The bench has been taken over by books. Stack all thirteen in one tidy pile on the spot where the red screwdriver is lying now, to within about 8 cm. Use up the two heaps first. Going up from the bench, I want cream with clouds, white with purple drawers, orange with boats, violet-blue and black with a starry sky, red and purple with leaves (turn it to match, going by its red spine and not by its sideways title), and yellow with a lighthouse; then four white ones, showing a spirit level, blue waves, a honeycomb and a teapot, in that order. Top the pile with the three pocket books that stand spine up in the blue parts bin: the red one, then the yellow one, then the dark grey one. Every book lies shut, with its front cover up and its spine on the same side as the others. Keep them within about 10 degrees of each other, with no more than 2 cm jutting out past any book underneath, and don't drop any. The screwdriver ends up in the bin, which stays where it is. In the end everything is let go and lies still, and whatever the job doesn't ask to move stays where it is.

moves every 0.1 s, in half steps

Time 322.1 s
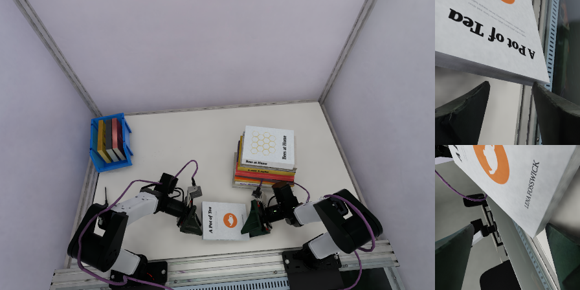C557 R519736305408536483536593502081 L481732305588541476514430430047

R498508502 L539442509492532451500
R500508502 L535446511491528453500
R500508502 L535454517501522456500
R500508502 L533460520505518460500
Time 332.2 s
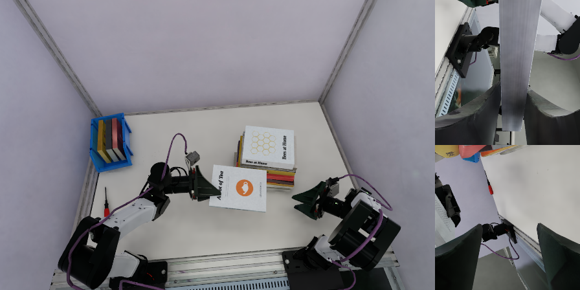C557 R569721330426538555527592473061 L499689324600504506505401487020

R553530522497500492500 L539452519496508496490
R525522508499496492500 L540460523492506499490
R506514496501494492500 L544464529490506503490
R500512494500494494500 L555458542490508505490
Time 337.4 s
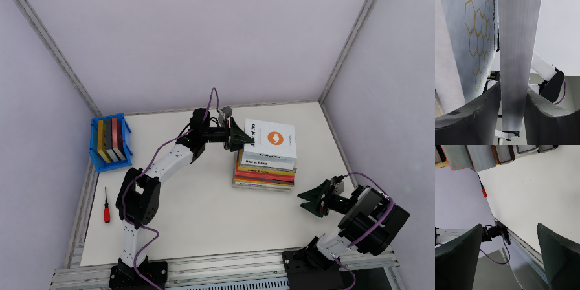C557 R575725332427541554530591473061 L528680365599510507510401496029

L500534498496500502518
L498540498492500505500
L498540498490500505500
L500532500490500505500
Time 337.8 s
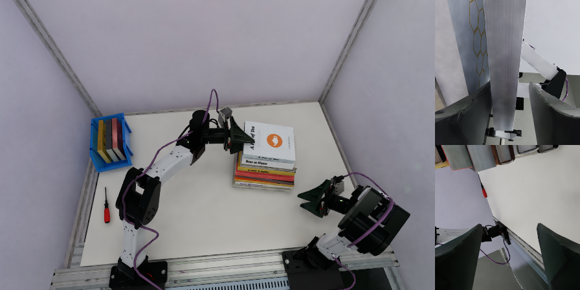C557 R575725332427541554530591473061 L527682365599510507510401496038

L500524500492500503500
L502516502495500516516
L502514502498500528516
L504508502499498540511
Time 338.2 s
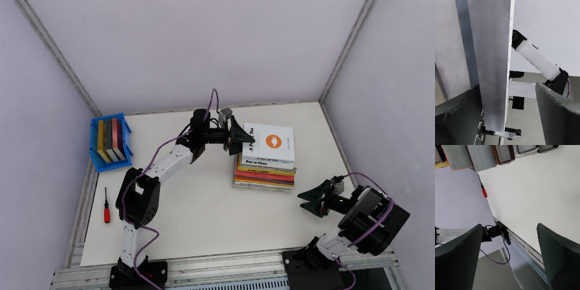C557 R575725332427541554530591473061 L527682365599515507515401496054

L504510502502498548500
L504514498502498552500
L504524494500498554500
L503546492494500558500
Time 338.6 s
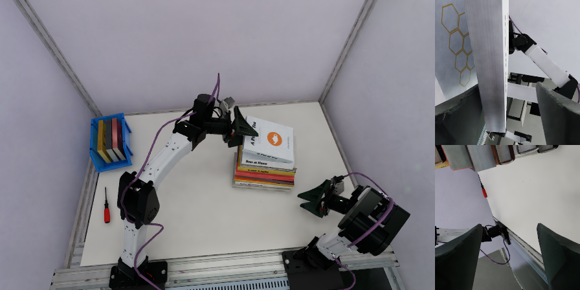C557 R575725332427541554530591473061 L528673366595530511531406489054

L500566494490500561500
L482572495486500551500
L465570491487500537500
L451566488486500527500
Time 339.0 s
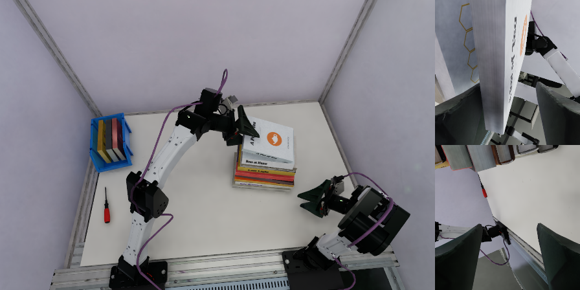C557 R575725332427541554530591473061 L528678366588547510548413491054

L446550494489502517500
L442528496493502512500
L440510498497502508500
L447480490
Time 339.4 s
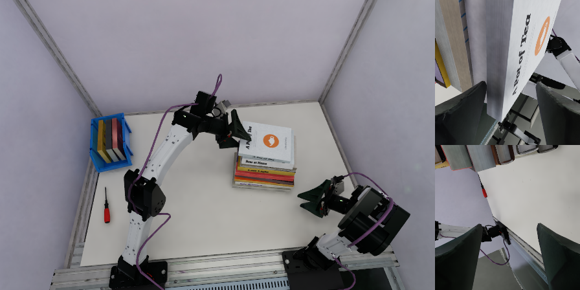C557 R575725332427541554530591473061 L521684368585552510553415494054

L455462485
L461446479498506500500
L465434479500506500500
L474460478496506502500
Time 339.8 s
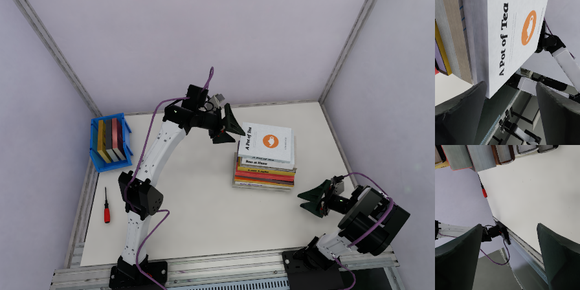C557 R575725332427541554530591473061 L515675369585551513552415491054

L482486479492506503500
L489516481488508505500
L493526481485506507500
L495524486488506505500
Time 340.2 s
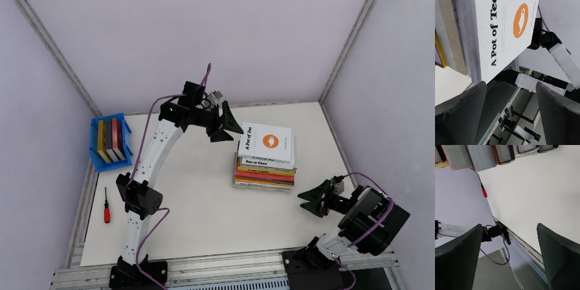C557 R575725332427541554530591473061 L514672367585551512552415492054

L495522490490506503500
L497520492492506503500
L498518498494504502500
L500516502
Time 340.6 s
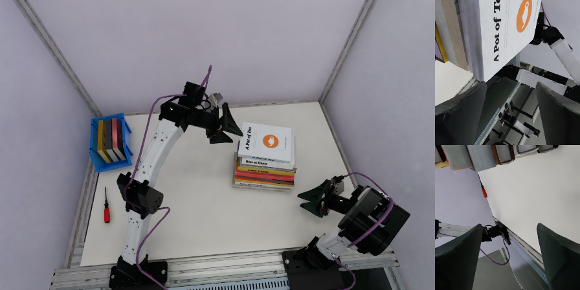C557 R575725332427541554530591473061 L514673366585552508553415492054

L500512502
L500506502
hold
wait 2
L471504510506494506500
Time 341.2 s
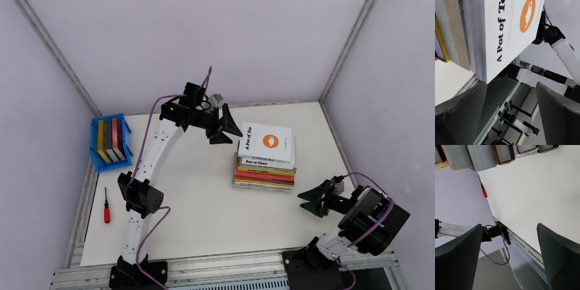C557 R575725332427541554530591473061 L513674366585553508553416493054

L443508518511490511500
L439508518511488511500
L422508518517486515500
L421494516527486518500
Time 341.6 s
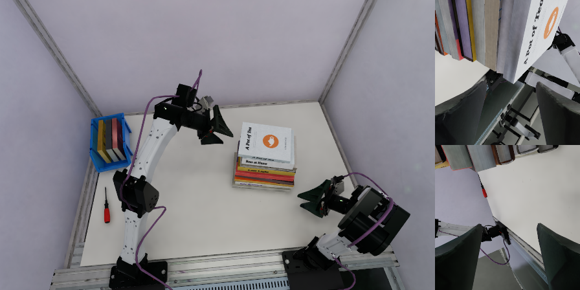C557 R575725332427541554530591473061 L504681370581557511558419497054

L412488520533484518500
L435484513531488516500
L430492523531486518493
L428500529531486520493
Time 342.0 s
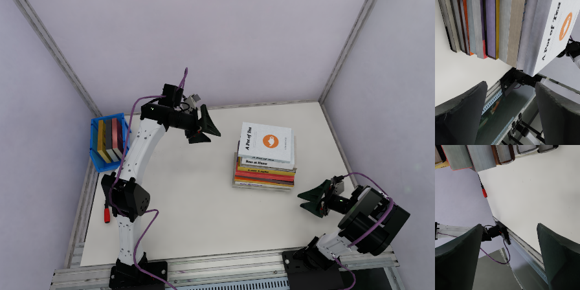C557 R575725332427541554530591473061 L493682373576561520564423493051

L415510532530484522495
L432502525527488520500
L426498529529486520500
L426496531530486522500
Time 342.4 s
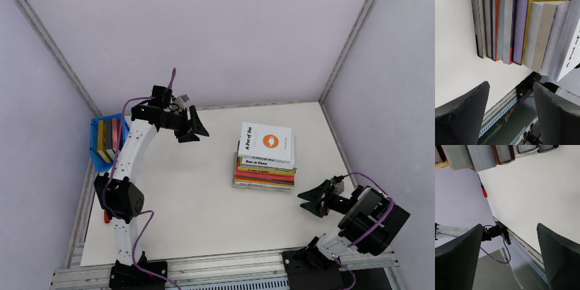C557 R575725332427541554530591473061 L483686377570566528570429493048

L415502532530486524500
L434496525527488520500
L426496529526486522494
L422500530526486524494
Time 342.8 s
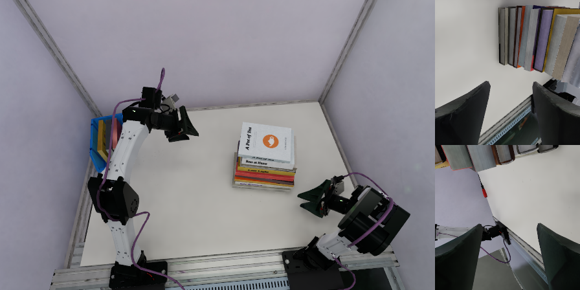C557 R575725332427541554530591473061 L472690380563569536576436492045

L411502532526486526500
L430494527524488522500
L426494529522486524500
L424496529522486524500
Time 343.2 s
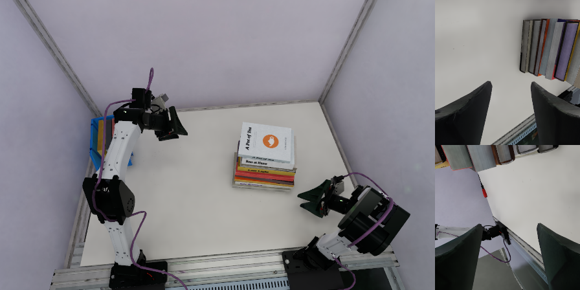C557 R575725332427541554530591473061 L462693385554572543582443493043

L411498532524486528500
L430494525520488524500
L422494528520486524495
L420494530520486524495
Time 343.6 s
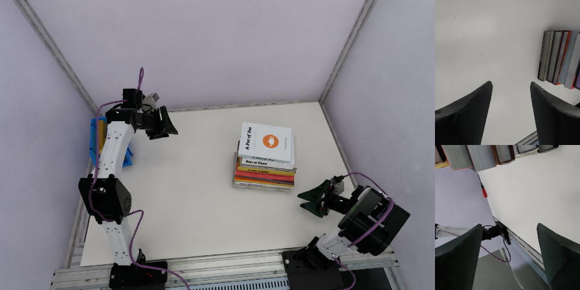C557 R575725332427541554530591473061 L451696388546574548586450495040

L409500535522486528500
L426498529518488523500
L422502530516486523500
L419506532516486525500
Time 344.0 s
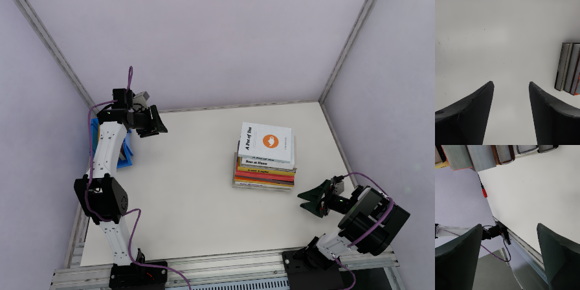C557 R575725332427541554530591473061 L440696392538575555590457496038

L409512535516484527500
L424512531512486523500
L419516532510486523500
L417522536508486525500
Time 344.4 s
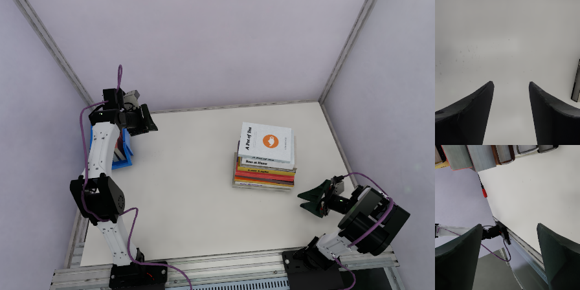C557 R575725332427541554530591473061 L430698395529575560593464499038

L407526541510484527500
L421516538510486523500
L417502540514484525495
L415496544516484525495
